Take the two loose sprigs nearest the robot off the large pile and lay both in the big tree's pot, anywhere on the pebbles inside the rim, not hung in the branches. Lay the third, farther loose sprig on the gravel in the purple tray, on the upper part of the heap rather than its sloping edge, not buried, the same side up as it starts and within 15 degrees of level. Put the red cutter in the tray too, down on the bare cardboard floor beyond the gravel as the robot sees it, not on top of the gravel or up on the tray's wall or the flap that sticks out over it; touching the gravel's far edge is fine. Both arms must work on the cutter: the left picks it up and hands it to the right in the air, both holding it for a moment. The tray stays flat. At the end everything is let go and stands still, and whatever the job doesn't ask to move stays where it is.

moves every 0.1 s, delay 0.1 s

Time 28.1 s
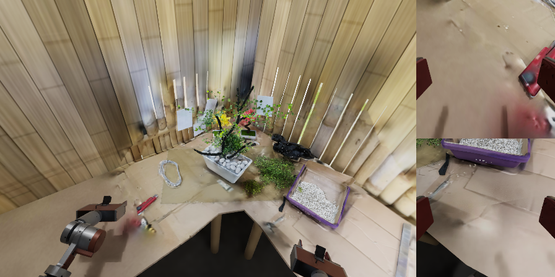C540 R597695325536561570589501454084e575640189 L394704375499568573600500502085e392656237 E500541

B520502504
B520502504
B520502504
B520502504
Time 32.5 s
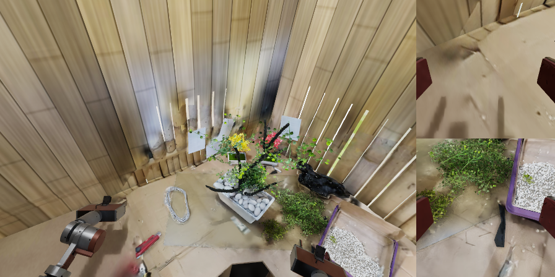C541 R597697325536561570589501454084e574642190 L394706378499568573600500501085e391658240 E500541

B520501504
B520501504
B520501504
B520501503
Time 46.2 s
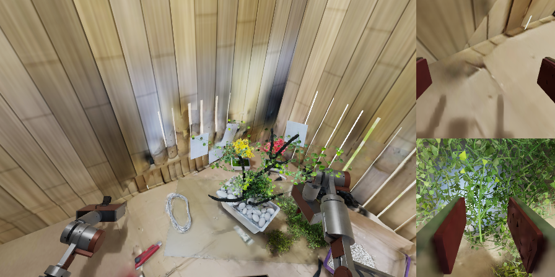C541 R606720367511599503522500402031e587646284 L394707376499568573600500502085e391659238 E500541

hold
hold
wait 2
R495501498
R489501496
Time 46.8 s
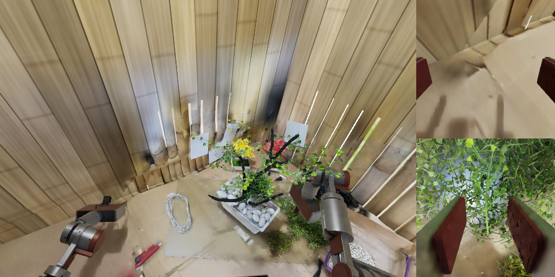C541 R604720368509600502522500402031e586645285 L394707376499568573600500502085e391659238 E500541

R491500497
R496503499
R499506500
R500508500
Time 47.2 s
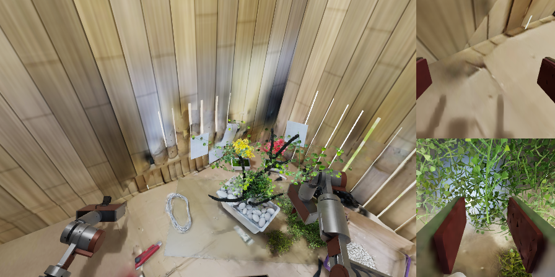C541 R602721367508600502522500402031e585645284 L394707376499568573600500502085e391659238 E500541

R500509500
R500507500
R500505500
R501502500500500500469
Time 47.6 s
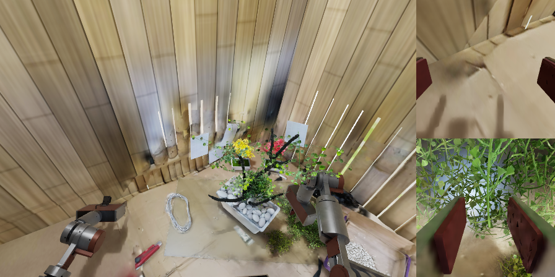C541 R601724367508600502522500402031e585645284 L394707376499568573600500502085e391659238 E500541

R500500500500500500469
R500500500500501500484
R500500500500500500484
R500500500500500500484
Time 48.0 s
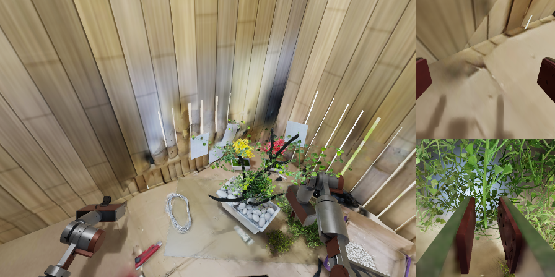C541 R601724367508600502522500402016e585645284 L394707376499568573600500502085e391659238 E500541

R500490500
R500479500
R501472483504495495490
R503468466507489490490
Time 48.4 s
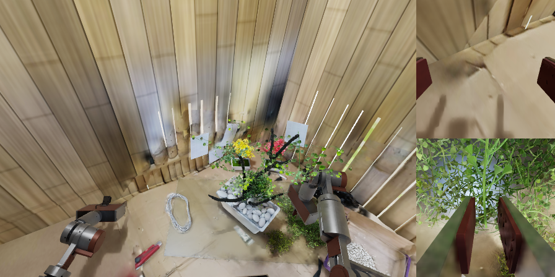C541 R602718366510599504523502403016e584646281 L394707375499568573600500502085e391659238 E500541

R501469457507488489490
R502468458507489488490
R503469458507489488490e509516443
R503468459507488489490e515513443
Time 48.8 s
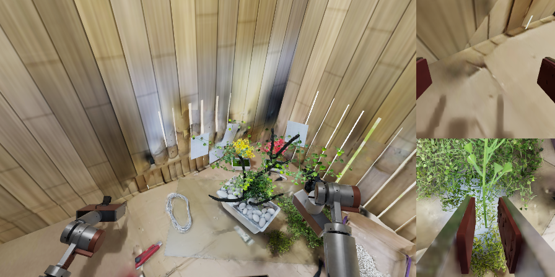C541 R602701347527594521543508410016e581655257 L394707376499568573600500502085e391659238 E500541

R502483476504493494490
R501498493
hold
hold
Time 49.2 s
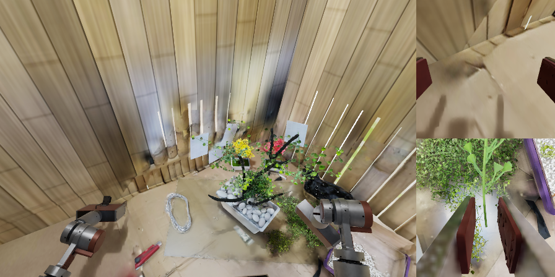C541 R603697341530592525549508413016e583657245 L394707376499568573600500502085e391659238 E500541

hold
R497501500500499498490e498500498
R487504501501496494490e494500493
R473505502503492489490e490500486
R460504503505488485490e487500481
R448499505508485483490e485499478
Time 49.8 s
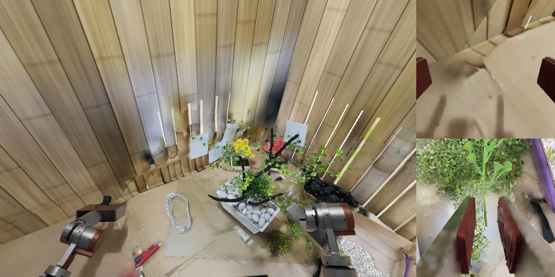C541 R596698342539586532557504418016e581658242 L394707376499568573600500502085e391659238 E500541

R439493505510482483490e485498477
R434489504511480485490e487498477
R435486502512481488490e489498479
R445486499510485492490e492498484
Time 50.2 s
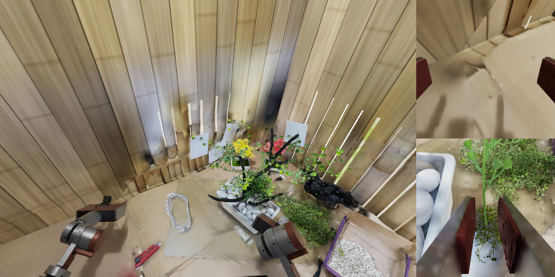C541 R570695344546569556577500436016e576657233 L394707376499568573600500502085e391659238 E500541

R465491499506491496490e495498491
R486496500503496499490e498499496
R498499500
hold
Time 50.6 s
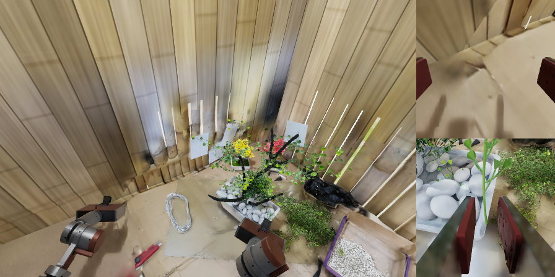C541 R557692343542562566584500446016e574656229 L394707376499568573600500502085e391659238 E500541

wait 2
R499503505500501499490
R499505510
R499505513
R499505512499501500490e507503521
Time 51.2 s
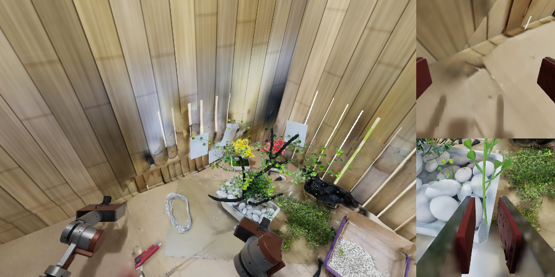C541 R557694346544561566584499445016e573656231 L394707376499568573600500502085e391659238 E500541

R499505512e509503523
R500505514
R500506513
R499503509
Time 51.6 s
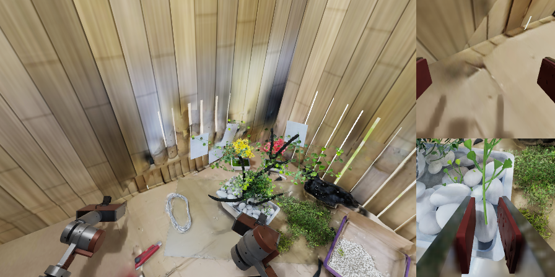C541 R556696351544562565583499445016e575657239 L394707376499568573600500502085e391659238 E500541

R499503507e507501513
R500504508e509502515
R501502506500500500514
R500500502500500500509
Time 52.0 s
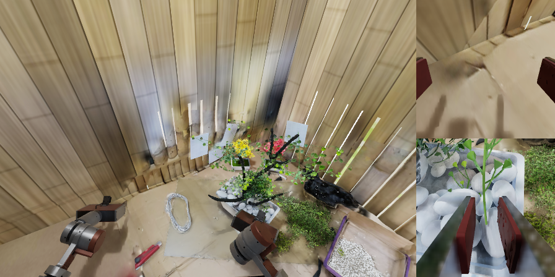C541 R556698355544562565583500445023e576657244 L394707376499568573600500502085e391659238 E500541

hold
hold
hold
hold
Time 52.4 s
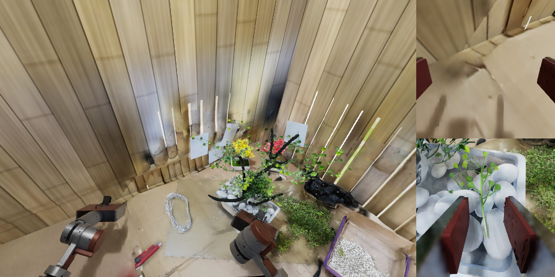C541 R556698355544562565583500445026e576657244 L394707376499568573600500502085e391659238 E500541

hold
R498491493
R496482485
R500479478500500500506
R505479474500500500506e512503485
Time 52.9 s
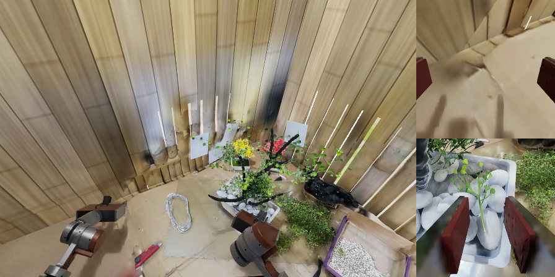C541 R555691349544562565583500445029e577657241 L394707376499568573600500502085e391659238 E500541

R504489485e511503493
R502498497
hold
hold
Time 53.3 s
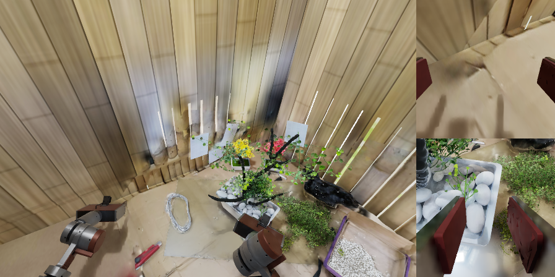C541 R556688345544562565583499444031e579658239 L394707376499568573600500502085e391659238 E500541

R515507501499504502500e507501501
R552524503496513507500e522503506
R590536504495523511500e538504512
R606534502496529513500e546503515
R596523500497527512500e542501514
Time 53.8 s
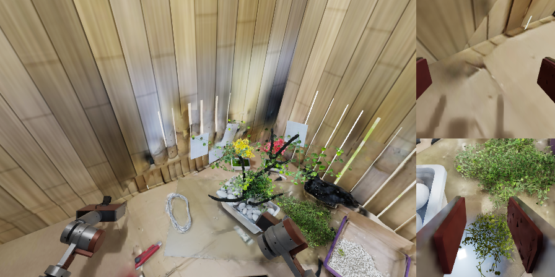C541 R583699346550571550566506425031e589659241 L394707376499568573600500502085e391659238 E500541

R564510500499517508500e529499509
R525502501501506503500e512500503
R505500500
hold
